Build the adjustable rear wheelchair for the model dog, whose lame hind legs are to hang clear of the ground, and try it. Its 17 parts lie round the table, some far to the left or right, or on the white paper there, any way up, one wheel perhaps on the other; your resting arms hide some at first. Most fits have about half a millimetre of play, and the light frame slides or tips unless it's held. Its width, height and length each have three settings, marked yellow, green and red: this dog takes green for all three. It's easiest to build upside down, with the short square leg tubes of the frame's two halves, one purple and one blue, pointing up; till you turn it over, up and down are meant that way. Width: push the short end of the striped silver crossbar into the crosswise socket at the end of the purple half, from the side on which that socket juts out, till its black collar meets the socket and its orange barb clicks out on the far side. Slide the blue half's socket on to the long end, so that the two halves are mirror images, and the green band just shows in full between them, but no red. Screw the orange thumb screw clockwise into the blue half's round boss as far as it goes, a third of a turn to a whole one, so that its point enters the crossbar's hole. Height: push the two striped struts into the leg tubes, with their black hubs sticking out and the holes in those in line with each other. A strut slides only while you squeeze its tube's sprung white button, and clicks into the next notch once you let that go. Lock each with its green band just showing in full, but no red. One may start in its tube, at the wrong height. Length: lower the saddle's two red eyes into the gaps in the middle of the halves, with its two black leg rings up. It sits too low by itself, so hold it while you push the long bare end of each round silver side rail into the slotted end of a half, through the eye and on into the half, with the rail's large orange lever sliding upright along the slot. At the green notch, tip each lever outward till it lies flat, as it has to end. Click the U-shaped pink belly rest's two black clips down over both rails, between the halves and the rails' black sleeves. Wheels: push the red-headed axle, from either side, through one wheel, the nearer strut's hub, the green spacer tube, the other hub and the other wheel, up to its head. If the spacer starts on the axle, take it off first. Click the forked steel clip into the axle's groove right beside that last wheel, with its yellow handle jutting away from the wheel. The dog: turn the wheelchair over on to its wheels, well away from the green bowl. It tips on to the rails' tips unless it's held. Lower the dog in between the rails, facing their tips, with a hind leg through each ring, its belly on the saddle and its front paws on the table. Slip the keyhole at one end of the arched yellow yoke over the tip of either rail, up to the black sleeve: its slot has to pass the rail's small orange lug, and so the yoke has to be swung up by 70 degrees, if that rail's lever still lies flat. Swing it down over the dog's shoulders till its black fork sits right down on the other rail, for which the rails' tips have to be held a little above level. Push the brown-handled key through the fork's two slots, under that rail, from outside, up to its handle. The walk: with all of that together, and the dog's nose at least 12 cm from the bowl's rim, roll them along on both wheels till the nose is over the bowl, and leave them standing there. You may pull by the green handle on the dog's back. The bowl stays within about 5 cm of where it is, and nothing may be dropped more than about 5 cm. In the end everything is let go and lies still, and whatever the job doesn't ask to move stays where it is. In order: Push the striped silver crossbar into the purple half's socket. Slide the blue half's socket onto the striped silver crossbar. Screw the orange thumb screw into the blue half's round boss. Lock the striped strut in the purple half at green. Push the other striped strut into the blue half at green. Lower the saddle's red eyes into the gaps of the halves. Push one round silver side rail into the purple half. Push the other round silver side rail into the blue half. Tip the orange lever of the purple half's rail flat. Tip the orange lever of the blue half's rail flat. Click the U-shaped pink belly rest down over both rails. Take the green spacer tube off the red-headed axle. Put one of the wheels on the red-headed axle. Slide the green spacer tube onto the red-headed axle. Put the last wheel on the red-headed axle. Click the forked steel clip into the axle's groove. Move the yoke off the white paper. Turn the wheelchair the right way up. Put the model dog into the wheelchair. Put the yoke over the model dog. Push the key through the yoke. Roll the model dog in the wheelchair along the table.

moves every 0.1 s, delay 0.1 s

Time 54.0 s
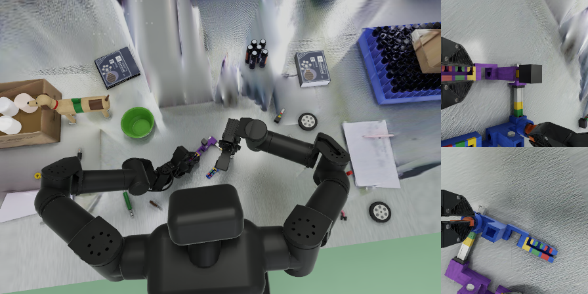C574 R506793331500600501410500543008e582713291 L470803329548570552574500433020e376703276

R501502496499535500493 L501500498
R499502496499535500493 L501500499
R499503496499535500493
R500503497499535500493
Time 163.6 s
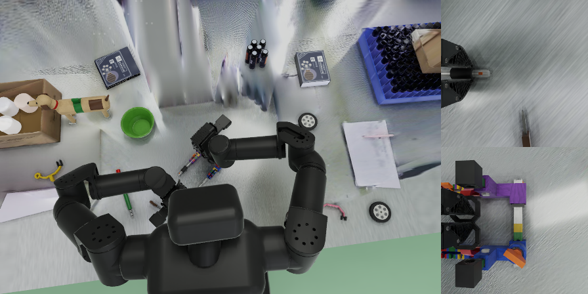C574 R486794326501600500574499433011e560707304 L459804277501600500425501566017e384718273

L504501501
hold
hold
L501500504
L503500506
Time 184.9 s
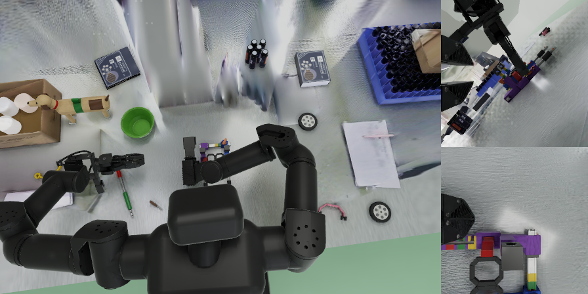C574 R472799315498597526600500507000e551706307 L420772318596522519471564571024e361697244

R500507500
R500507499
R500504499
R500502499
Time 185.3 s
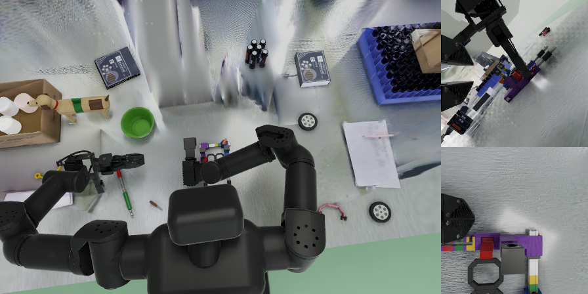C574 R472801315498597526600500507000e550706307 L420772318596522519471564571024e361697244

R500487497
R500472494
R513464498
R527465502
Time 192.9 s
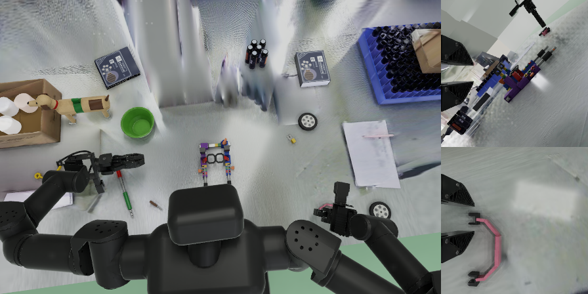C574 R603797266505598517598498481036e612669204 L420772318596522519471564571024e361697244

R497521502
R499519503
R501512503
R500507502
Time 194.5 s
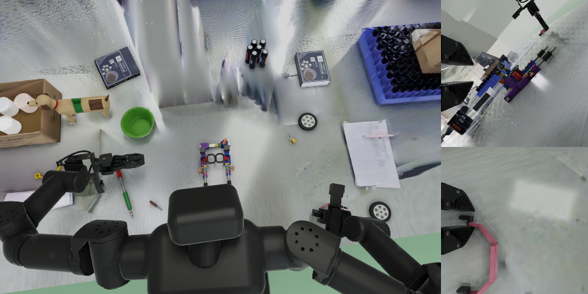C574 R602798266505598518598498481021e613669205 L420772318596522519471564571024e361697244

R501478500
R501493501
hold
hold
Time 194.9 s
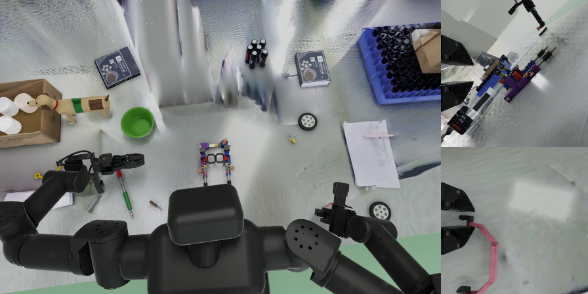C574 R602792266506598518598498481021e610666201 L420772318596522519471564571024e361697243

hold
R483496509503493502490 L521490500504496501518
R466491518506487505490 L542480500509493501518
R455489523508483507490 L557473498511491501514
R454489524509482507490 L562472502512488502506
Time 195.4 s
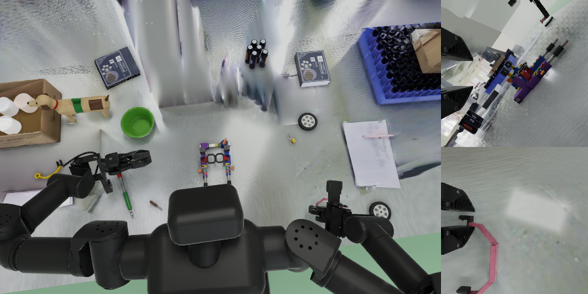C574 R591789272497597525600504497021e611666202 L433765321592522533460554574041e359693240

R449488526511480507490 L564469503513487503500
R445487528513479507490e507499514 L565468503513487504500
R441486530514479507490e510502520 L564468504513487505500
R440487527514478506490 L564468505513487505500
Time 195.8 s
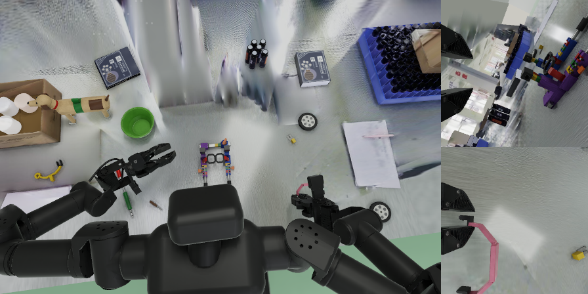C574 R567783286476588541594510532021e614668208 L461751326578520559437531572042e360694240

R439487528516479506490 L557472505511488506500
R439487529517479505490 L549478506510488507500
R438487529518479504490e514518545 L527486504506493504500e509525506
R439486530519480504490e513519554 L512493498e504511498
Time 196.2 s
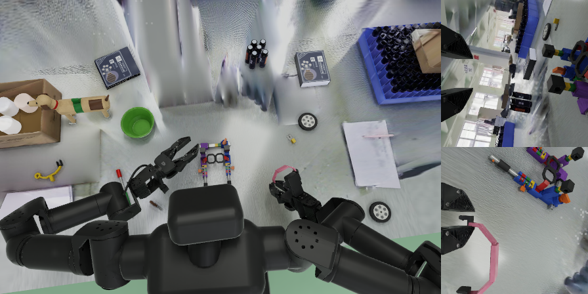C574 R542777299458573553580503560021e618674223 L476743328568518571426518565042e362702243

R440488527519481503490 L500502499
R441488528520482502490 L501502498
R440487529521483502490 L501501499
R440486531522484502490 L501501499
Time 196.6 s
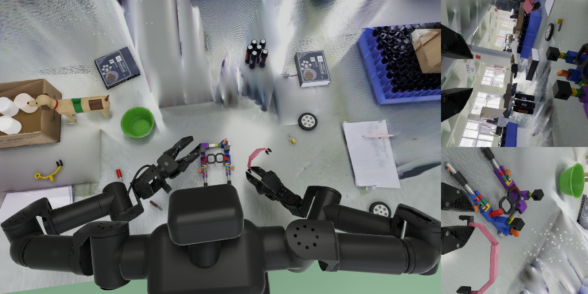C574 R522772310444557560565486575021e619682244 L476744328567518571426518565042e363703242

R441485530523485502490 L501501499
R443484530524487501490 L501501499
R447486527522489501490 L501501499
R450487524520491501490e474527538
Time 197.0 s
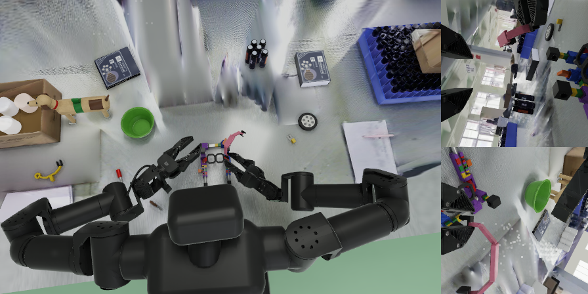C574 R499766323432536564551460576021e611693269 L476744328568518571426518565042e363703242

R455488523519493501490e474527529
R458488523519494501490
R476493513511496500490
R492498504503499500490
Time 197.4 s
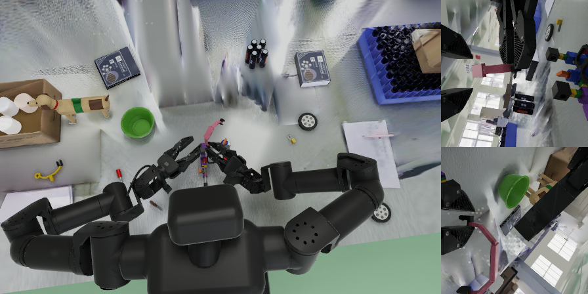C574 R484761331426520565545443569021e602700280 L476744328568519571426518565042e363703242

hold
hold
hold
L510504511499501497500
L520507522497502494500
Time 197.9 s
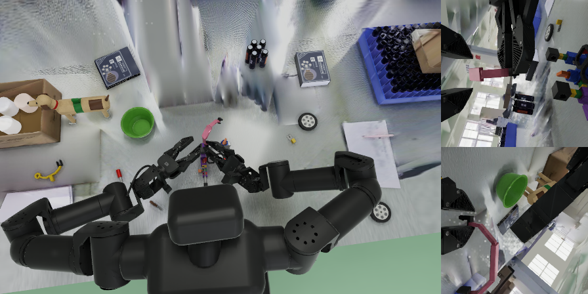C574 R484761331426520565545443569021e601701281 L478745329569518570427520566042e364705243

L513503518499501496500
L509501515
L513503516
L511501513
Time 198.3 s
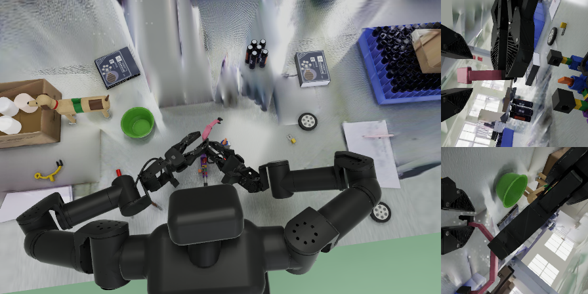C574 R484761331426520565545443569021e601701281 L485747335570517569429524566042e368712248

L504499508
L499500505500500500460
L499499503500500500460
L499499502500499500469
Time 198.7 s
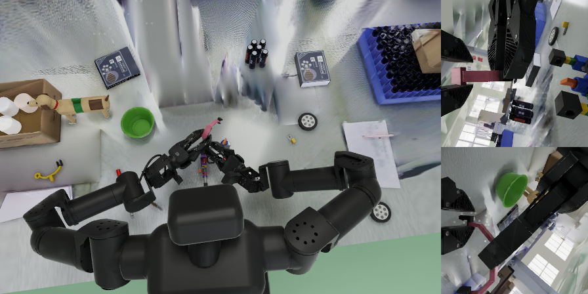C574 R484761331427520565545443568021e601701281 L485747337570517569429524566024e370714250

L501498500500500500478
L501498500500500500478
L501498500500500500478
L501498500
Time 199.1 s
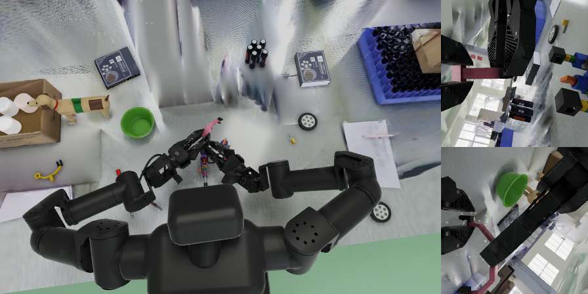C574 R484761331427520565545443568021e601701281 L485747337570517570429524566024e370714250

L501498500
R500500499500499500516 L501498500
R500500499500499500516 L501498500
R500500500500500500513 L500498500
R501500501500501500506
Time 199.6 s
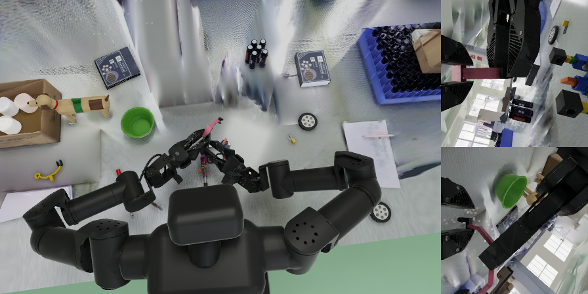C574 R484761331426520564545443569034e601701281 L486747337570517569429524566024e370714250

hold
hold
hold
hold
hold
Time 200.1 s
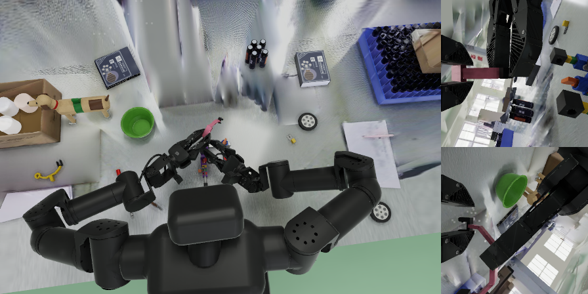C574 R484761331426520565545443569035e602701281 L486747337570517569429524566024e370714250

hold
R506498495
R511497491
R516496488
R516495488
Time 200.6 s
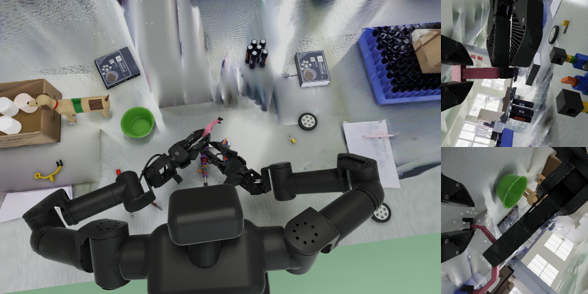C574 R487760328426519565545443569035e604699278 L485747337570517569429524566024e370714250

R513496490
R511498492
R509498493
R508498494
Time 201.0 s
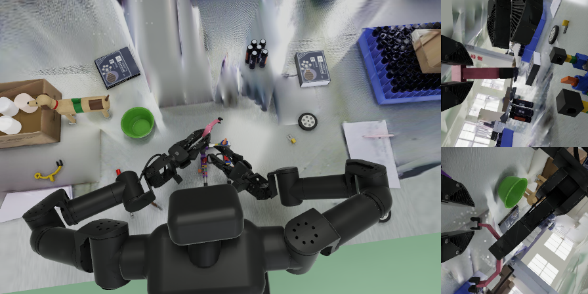C574 R492759324426520565545443569035e608697274 L485747337570517569429524566024e370714250

R507498495
R506498496
R506498496
R506498496
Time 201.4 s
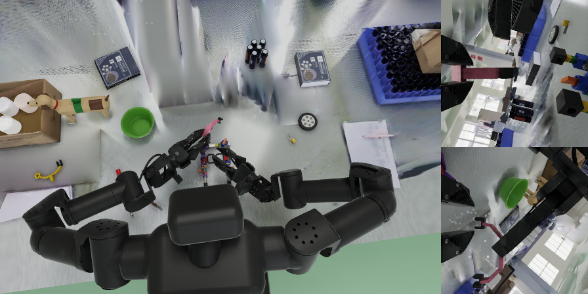C574 R494758322426520565545443569035e609696271 L485747337570517569429524566024e370714250

R505499497
R502499498
hold
hold
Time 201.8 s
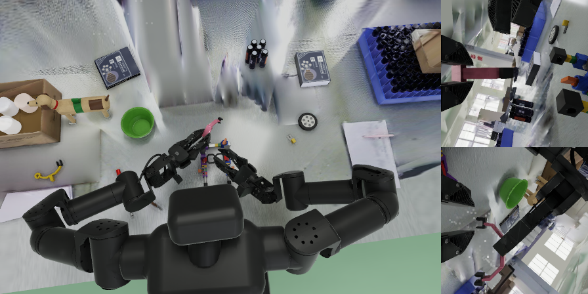C574 R495758321426519565545443569035e611694268 L485747337570517569429524566024e369713250

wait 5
R522505505497494497500 L503498493500506507490
R544510510495487494500 L505496486499511513490
R563515517494484491500 L508510474499518519490
R565516513492480491500 L511529463499523523490
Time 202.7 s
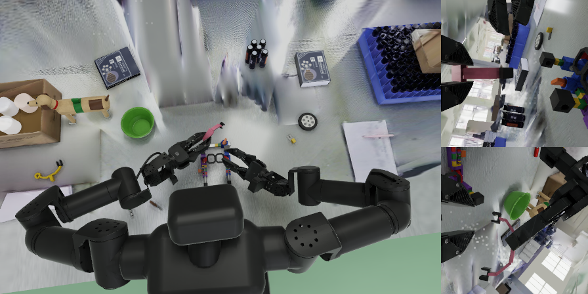C574 R508762321417530547526447581035e615689263 L488750330576531557437514576024e368710253

R567515513491478491500 L511544459498524523490
R565516512491476491500 L512548459498524521490
R562515509491475492500 L511552461497524518490
R561516507490475492500e480522538 L509553464497524517490
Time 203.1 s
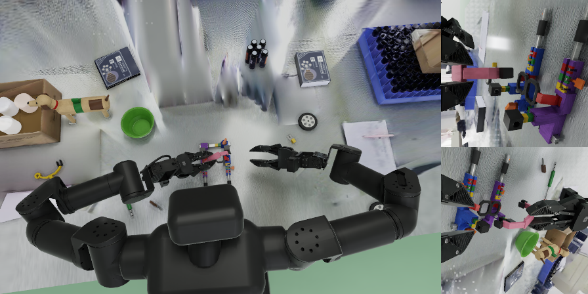C574 R534768322411544507488460591035e614688265 L492770313577557527466500594024e370709259

R552512504491477494500e476528537 L506551472498522514490
R544508501491479496500 L505547477498520511490e520517517
R524508501496489497500 L501529488498510507490e512512508
R506507500499497499500 L502508496
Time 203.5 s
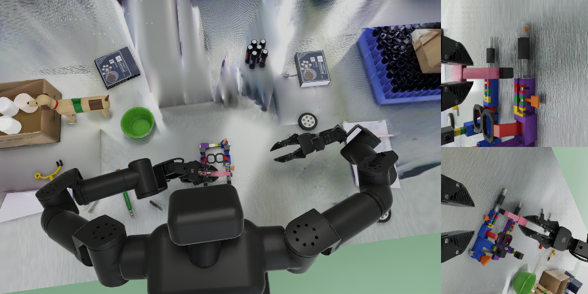C574 R551771323416549478461472588035e606696277 L493788304571570506492499600024e376714266

R500503498
hold
hold
hold
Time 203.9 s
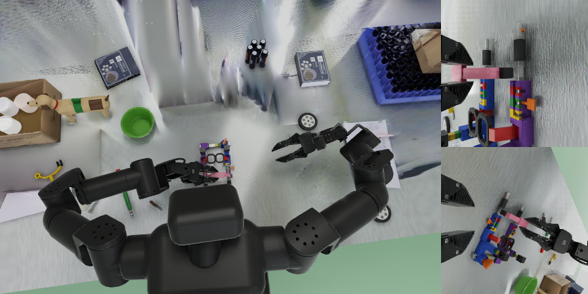C574 R551771322416549477461472588035e605698278 L494788304571570506492500600024e377715266

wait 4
L498503499501500501490
L497506499501501502490
L498505498
L499502500
L500503501
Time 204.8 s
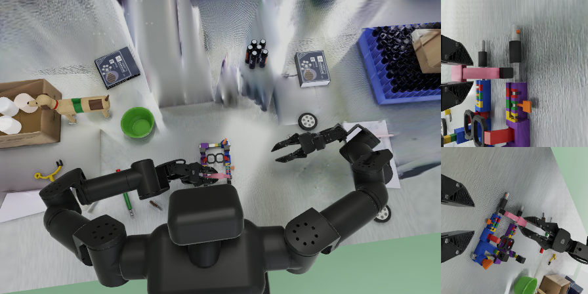C574 R551771322416549477461472588035e605698278 L493790303570571506493499600024e377715266

L500506501
L500507500
L500508499
L500505499
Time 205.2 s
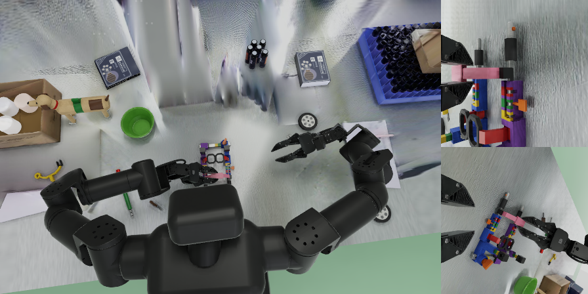C574 R551771322416549478461472588035e605698278 L493792304570571506493499600024e378716266

L500505499
L499508499
L499507498
L499504498
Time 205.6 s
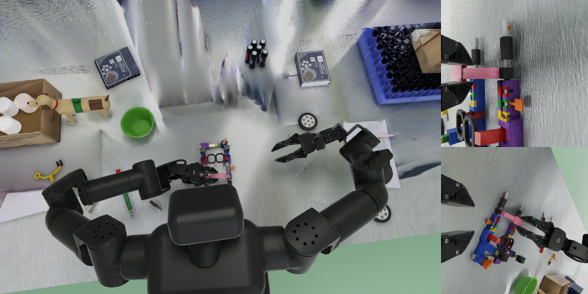C574 R551771322416549478461472588035e605698278 L493794304570571506493499600024e378717266

L500502499
L499502499
L499502499
L499502499
L499502499
L499502499
L499502499
L499501499
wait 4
L499501499500500501514
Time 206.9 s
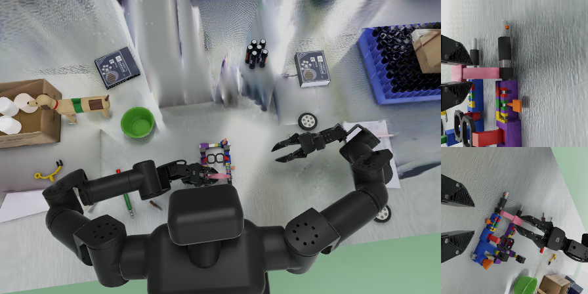C574 R551771322416549478461472588035e605698278 L493794304570571506493499600024e378717266

L499501499500500501512
L500500500500500500510
L502497502
L502497502
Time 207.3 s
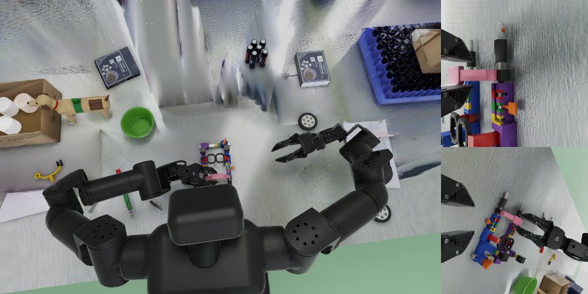C574 R551771322416549478461472588035e605698278 L492795303569572506493499600035e377716265

L502498502
L502497502
L501498502
L501498502
L495489501
L488481501
L483472503
L481467503
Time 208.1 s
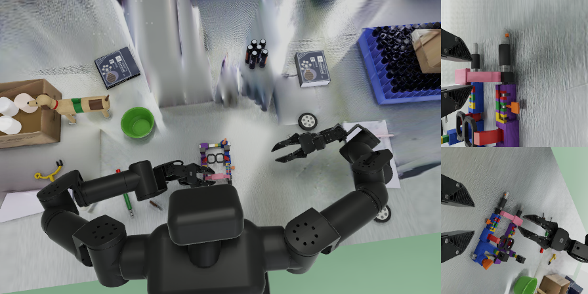C574 R551771322416549478461472588035e605698278 L488789302569572505493500600035e374713264

L473478507496495501500
L467492511491490504500
L460499512487486506500
L456499513484484507500
